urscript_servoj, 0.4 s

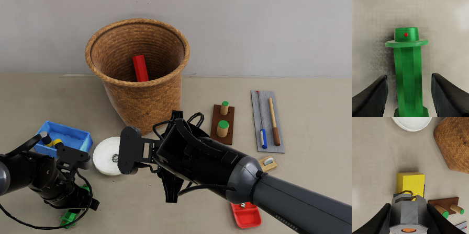R joints 55 100 -78 -19 53 -28, 299 -11 198, 47 10 -88, 88 -6 46, 33. L joints -16 95 -41 -1 33 7, 266 221 39, 14 -5 -99, -30 -95 1, 43. Camera -15 -27 723, 63 1 -78, 2 -100 0
servoj([0.9618, 1.7377, -1.3646, -0.3381, 0.9202, -0.4899]) # right
rq_move(171) # right
servoj([-0.2718, 1.6553, -0.7153, -0.0176, 0.5707, 0.1140]) # left
rq_move(145) # left

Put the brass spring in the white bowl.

servoj([0.4790, 1.7641, -1.2591, 0.7896, 0.9681, -1.3586]) # right
rq_move(255) # right
servoj([-0.2142, 1.5678, -0.7907, -0.4779, 0.7590, 0.0197]) # left
rq_move(141) # left
